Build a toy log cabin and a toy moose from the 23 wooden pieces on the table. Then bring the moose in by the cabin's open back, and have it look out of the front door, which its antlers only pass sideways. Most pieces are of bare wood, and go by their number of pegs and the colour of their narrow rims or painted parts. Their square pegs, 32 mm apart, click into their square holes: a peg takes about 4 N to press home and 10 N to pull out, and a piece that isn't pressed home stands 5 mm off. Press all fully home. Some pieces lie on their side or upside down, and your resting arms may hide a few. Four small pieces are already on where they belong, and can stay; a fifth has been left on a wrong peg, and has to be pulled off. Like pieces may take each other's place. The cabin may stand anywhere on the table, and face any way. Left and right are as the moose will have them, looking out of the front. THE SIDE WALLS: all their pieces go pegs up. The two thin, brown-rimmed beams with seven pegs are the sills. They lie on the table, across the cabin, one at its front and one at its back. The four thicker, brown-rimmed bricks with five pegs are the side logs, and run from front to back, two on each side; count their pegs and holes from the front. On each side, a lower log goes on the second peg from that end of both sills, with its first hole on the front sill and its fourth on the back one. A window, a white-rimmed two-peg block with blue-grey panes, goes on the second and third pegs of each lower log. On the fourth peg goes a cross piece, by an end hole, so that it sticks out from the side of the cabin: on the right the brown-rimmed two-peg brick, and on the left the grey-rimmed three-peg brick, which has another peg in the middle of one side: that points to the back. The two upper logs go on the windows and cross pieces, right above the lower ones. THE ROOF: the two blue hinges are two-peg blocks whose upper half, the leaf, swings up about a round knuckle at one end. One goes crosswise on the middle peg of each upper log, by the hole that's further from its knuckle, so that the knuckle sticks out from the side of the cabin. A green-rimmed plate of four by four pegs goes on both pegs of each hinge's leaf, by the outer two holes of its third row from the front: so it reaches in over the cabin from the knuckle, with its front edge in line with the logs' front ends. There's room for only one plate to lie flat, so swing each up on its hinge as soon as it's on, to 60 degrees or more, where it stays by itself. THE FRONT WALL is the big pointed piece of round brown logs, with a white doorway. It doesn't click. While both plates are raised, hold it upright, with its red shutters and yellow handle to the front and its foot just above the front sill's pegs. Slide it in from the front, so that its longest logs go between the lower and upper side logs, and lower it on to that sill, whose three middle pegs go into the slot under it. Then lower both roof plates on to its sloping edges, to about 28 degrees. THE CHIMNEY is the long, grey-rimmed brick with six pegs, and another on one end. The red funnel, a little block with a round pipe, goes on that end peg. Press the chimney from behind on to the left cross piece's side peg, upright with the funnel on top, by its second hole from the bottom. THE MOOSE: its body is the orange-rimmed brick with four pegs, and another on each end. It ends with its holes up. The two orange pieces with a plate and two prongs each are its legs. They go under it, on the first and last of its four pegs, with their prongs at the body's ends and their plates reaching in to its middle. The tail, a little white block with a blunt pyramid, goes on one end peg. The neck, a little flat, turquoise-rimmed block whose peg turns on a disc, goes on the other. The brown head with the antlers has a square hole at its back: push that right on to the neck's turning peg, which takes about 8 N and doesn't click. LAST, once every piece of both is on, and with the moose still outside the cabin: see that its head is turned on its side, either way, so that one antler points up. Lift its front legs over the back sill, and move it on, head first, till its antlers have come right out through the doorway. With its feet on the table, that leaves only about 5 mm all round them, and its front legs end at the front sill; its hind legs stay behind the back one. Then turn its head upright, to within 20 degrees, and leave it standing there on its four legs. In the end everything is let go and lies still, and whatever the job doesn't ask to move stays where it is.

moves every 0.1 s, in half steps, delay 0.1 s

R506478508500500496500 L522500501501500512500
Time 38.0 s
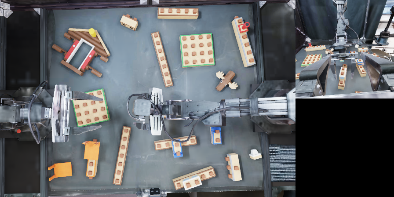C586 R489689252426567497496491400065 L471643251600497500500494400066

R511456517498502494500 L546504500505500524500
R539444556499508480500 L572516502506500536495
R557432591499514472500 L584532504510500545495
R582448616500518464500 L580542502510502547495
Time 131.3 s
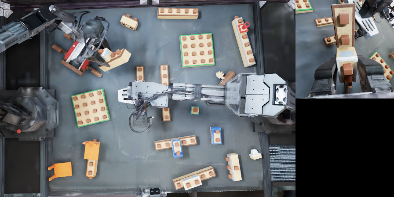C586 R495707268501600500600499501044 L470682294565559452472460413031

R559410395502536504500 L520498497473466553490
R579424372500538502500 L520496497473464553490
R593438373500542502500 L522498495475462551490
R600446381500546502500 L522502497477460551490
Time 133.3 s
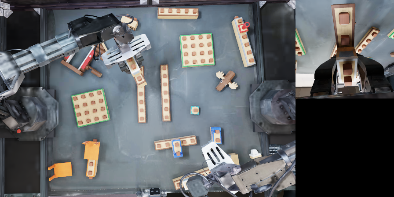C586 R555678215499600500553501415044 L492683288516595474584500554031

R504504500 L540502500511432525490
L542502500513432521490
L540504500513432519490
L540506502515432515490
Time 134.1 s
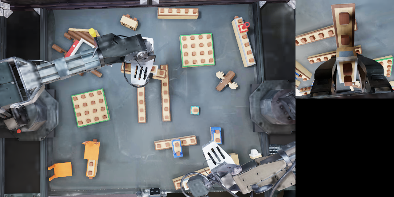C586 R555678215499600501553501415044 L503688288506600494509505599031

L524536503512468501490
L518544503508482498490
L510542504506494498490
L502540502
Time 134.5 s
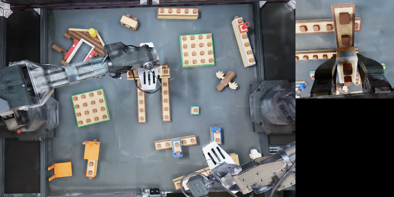C586 R555678215499600501553501415044 L506695288507600499493501600031

L500524500
L502510500
hold
hold
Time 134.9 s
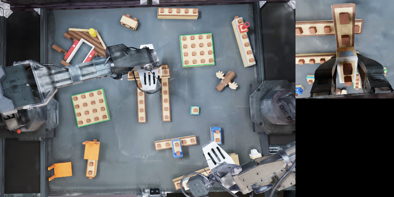C586 R555678215499600501553501415044 L506698288507600500493501600031

hold
hold
hold
hold
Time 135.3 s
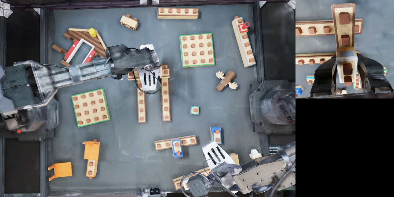C586 R555678215499600501553501415044 L507698288507600501494500600031

hold
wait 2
L498502494
L496500492
L497502490
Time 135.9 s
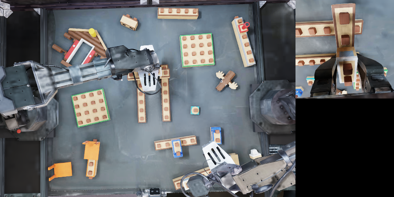C586 R555678215499600501553501415044 L506699288506600501494500600031

L498500492
L500496496
L502492500
L502492500
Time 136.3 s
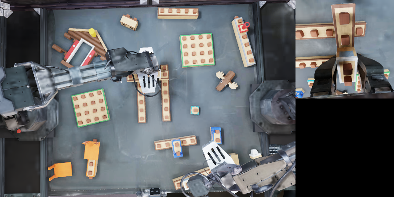C586 R555678215499600501553501415044 L506700287506600501494500600031

L502494500
L502492500
L502492500
L502494500
L502492500
L500494500
L502496500
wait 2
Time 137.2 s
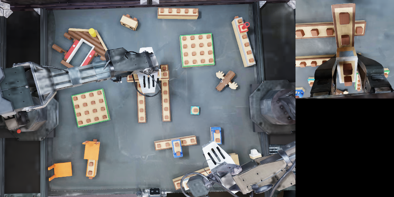C586 R555678215499600501553501415044 L506699287507600501494499600031

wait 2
L500504502
L500506500
L500508500
L500512502
L500516500
L500514500
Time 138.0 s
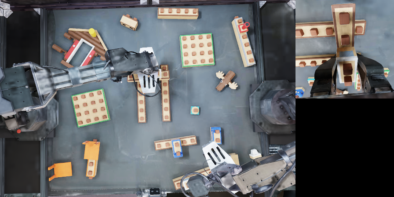C586 R555678215499600501553501415044 L506700287508600501494499600031

L498514500
L498514500
L498514500
L498514500
L498512500
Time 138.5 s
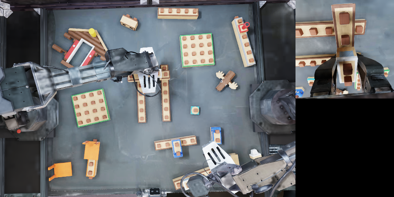C586 R555678215499600501553501415044 L507700287508600501494499600031

L498510500
L498508502
hold
hold
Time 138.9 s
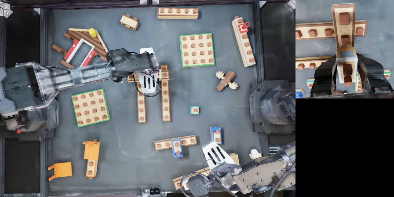C586 R555678215499600501553501415044 L506702287506600501494499600031

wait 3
L498504500502500502490
L496512500
L494516500
L492520498498500504490
L490526496
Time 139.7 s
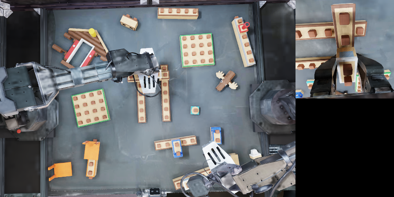C586 R555678215499600501553501415044 L506702287507600502494499600031

L488530497498502506490
L488532495498500506490
L486534495498500508490
L486532497498500508490
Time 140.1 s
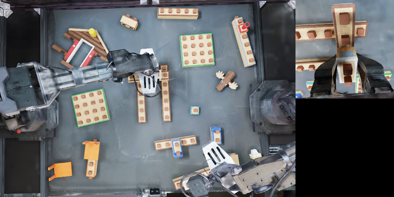C586 R555678215499600501553501415044 L506703287506600501494499600031

L486528495498500506490
L486528497498500506490
L488528497500500506490
L490516499500500504490
L496504498500500502490
L498500498
L500494500500500500490
L500492500
L500494500
L500494500
L500494500
L500494500
L500494500
L500494500
L500494500
hold
L502496500
L502494502
L502496502
L502494500
hold
R498478498500490500500 L502496502500500498514
R494458496500480500500 L502496500500500498514
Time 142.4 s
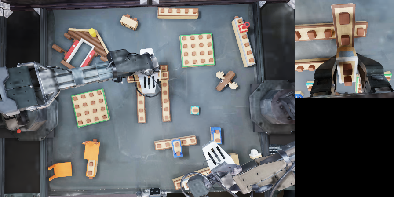C586 R555678215500600501554501416044 L506703287506600501494499600032

R491452490500458500505 L502496500500500498512
R485452483498444502505
R483464477498432500506 L498482500
R481474475500426500500 L496456498
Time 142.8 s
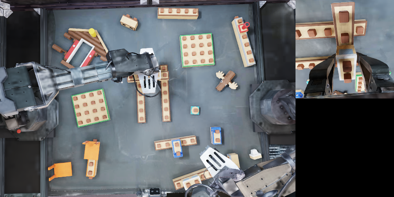C586 R554670213499600501578501437049 L506701287506600502494499600043

R479486475500424498505 L494414498500504500500
R481494475500424498500 L492386496498506500500
R481498473500424498506 L484410495494532500500
R481502473500424500500 L478446493490558497500
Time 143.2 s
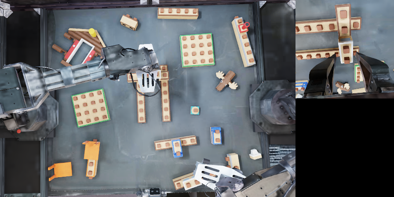C586 R550669209499600501598501481055 L505685285507600500503500600043

R481502471500424500505 L474480499488570495500
R481504471500424500500 L472492503486570493500
R481508471500424500505 L468500500486570491500
R479508471500424500500 L468504496487570489500
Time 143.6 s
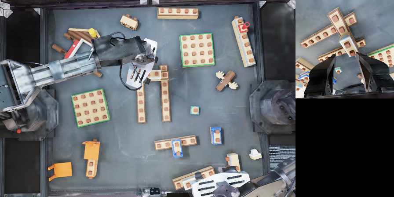C586 R548669204499600501596501529061 L501682284509599489548505588043

R481512471500424498500 L468504498489570485500
R482512469500424498500 L466506498491568486500
R484514467500424500500 L468506500491568482500
R486516467500424500500 L468508498491568480500
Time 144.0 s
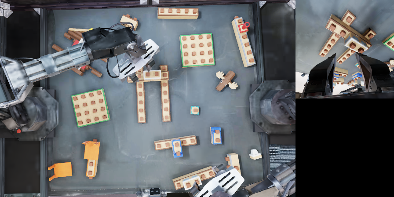C586 R545671199499600501571500570062 L497681283512597479582502557043

R486520467500422500500 L468508500493568478500
R484520467500424500500 L470508502495566474500
R488524465500424498500 L472508505495564472500
R488524467500424500500 L472508505496564470500
